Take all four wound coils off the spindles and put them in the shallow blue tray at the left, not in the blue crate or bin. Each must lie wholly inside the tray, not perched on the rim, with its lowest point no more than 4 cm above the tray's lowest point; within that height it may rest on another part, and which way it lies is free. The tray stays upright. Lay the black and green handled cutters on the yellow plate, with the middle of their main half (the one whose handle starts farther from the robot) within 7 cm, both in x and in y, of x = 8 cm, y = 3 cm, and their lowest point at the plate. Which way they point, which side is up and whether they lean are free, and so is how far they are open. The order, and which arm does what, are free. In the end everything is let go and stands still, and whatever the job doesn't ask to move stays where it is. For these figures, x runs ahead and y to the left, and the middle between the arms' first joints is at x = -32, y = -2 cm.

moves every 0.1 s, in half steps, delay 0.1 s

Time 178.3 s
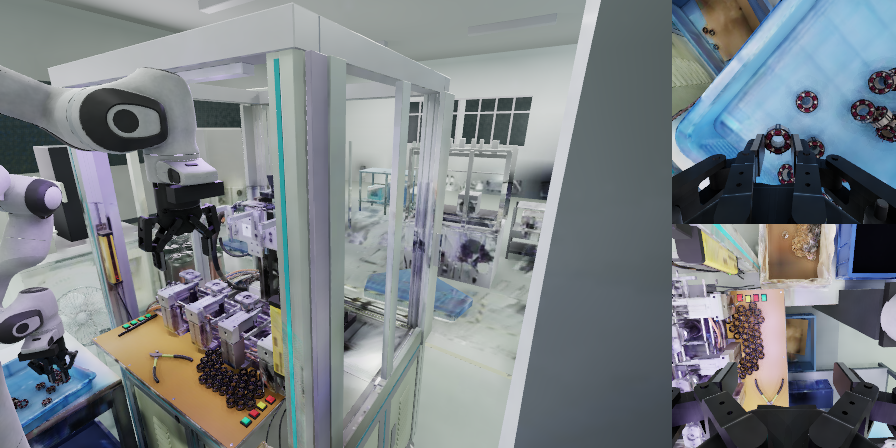C517 R426565393498600501442499418085e360482294 L261711472499600498407499464024e268548474

L505550515504494498490
L504528514504494498490
L503516512504494498490
L504512509
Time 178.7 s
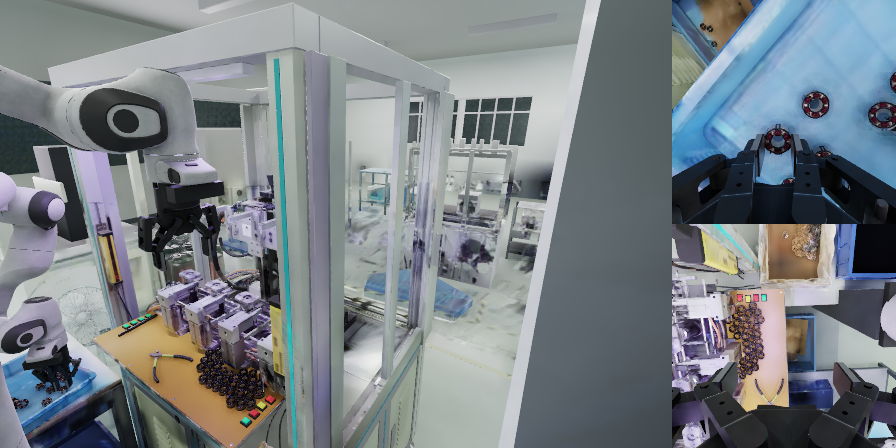C517 R426565393498600501442499418085e360482294 L261718473499600499407499464024e268556474

L505512506
L504512505
L504512505
L504512503
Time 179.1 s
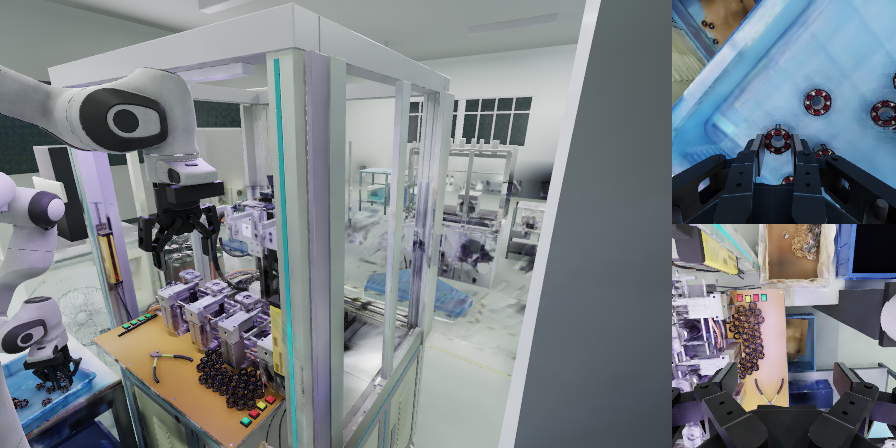C517 R426565393498600501442499418085e360482294 L261718474500600500407500463024e268556474

L503510501
L502506499
hold
hold
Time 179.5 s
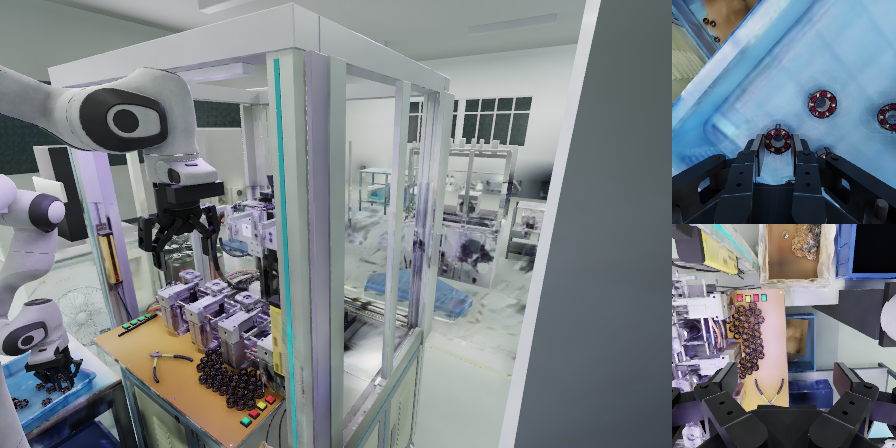C517 R426565393498600501442499418085e360482294 L261719474500600500408500462024e267558474

L500496500
L500496500
L500496500
L500496500
L500496500
L500496500
L500496500
L500496500500502500516
L500494500500502500516
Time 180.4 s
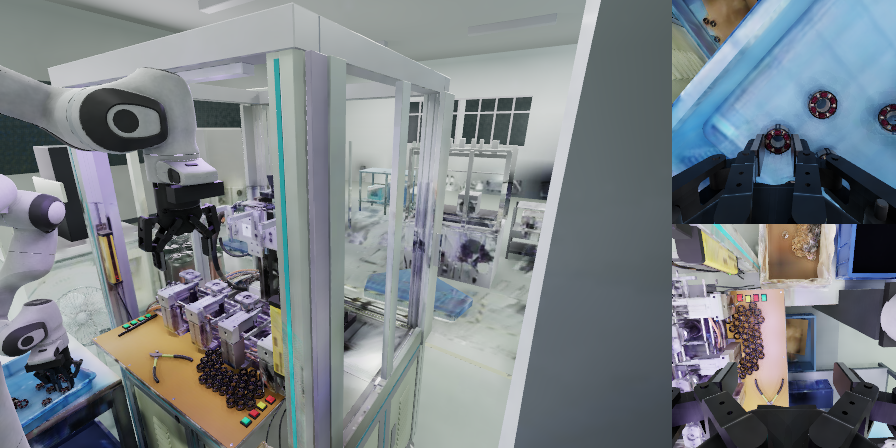C517 R426565393498600501442499418085e360482294 L261720474500600500408500462024e267558474

L500494500498502501516
L500494500498502501508
L500484500
L500474500
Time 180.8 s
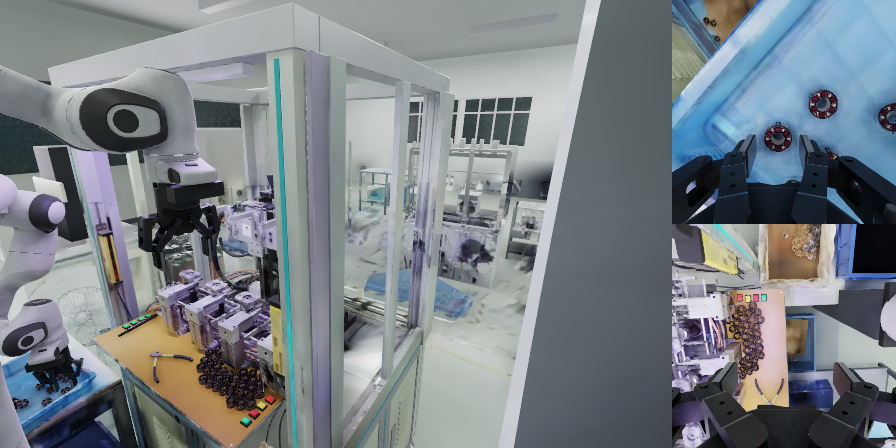C517 R426565393498600501442499418085e360482294 L261720474500600501408500462039e267558474

L501440497
L501410493
L499368489496502502540
L498334486496502502540
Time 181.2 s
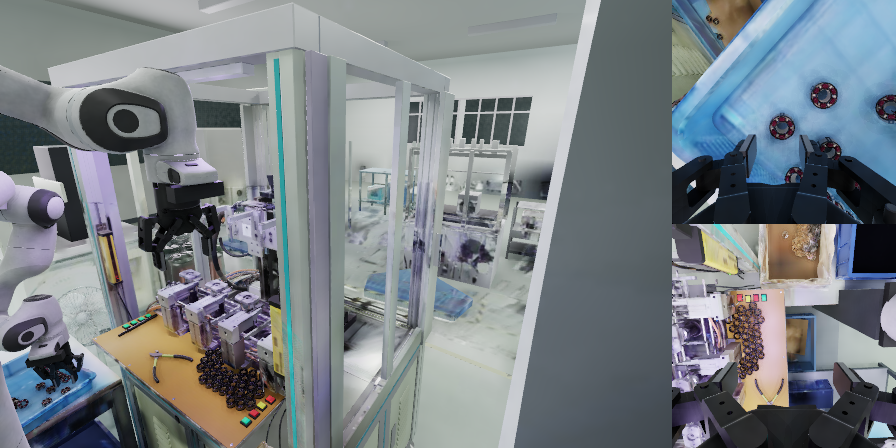C517 R426565393498600501442499418085e360482294 L262714476501600502408501462040e267552474

L496330482496502502540
L498336477495502503532
L499372474492502502521
L501406473492502502509
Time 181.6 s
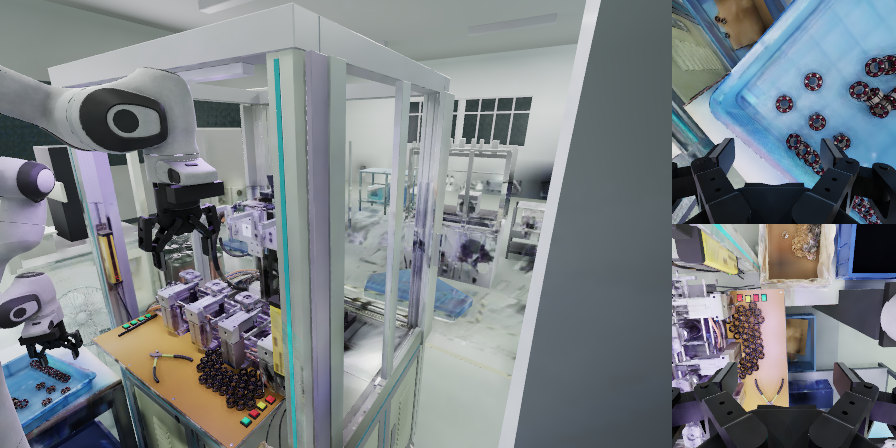C517 R426565393498600501442499418085e360482294 L261693477501600503408502461080e267533471

L500444476492502502500
L498472477494502501500
L496490478494502501500
L495496480494504501500
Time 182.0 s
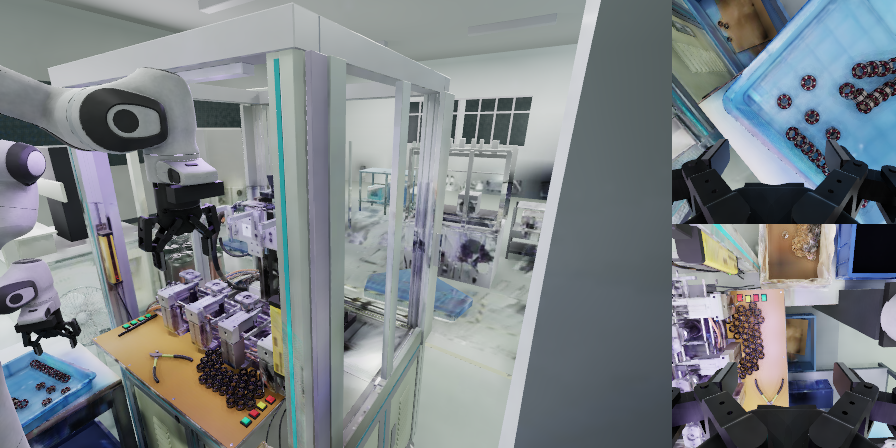C517 R426565393498600501442499418085e360482294 L262684476500600502408501461085e267522467

L494498483
L495498485
L495496489
L497496493
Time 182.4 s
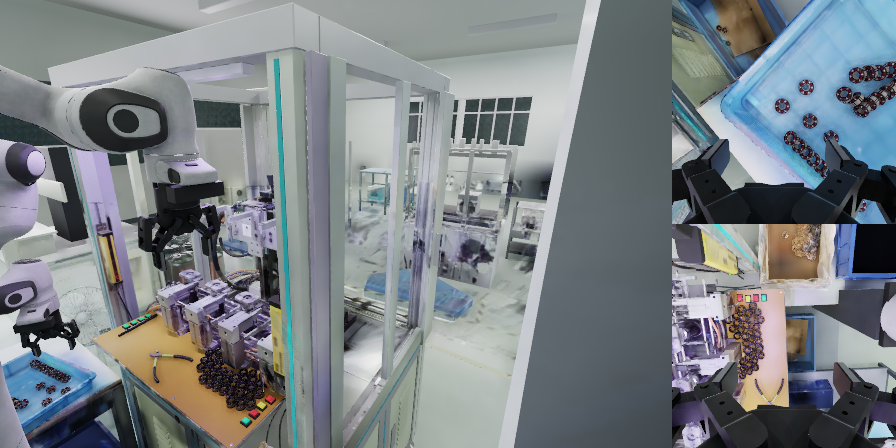C517 R426565393498600501442499418085e360482294 L262685475500600500408500462085e267522467

L498494496
L497494499
L498496501
hold
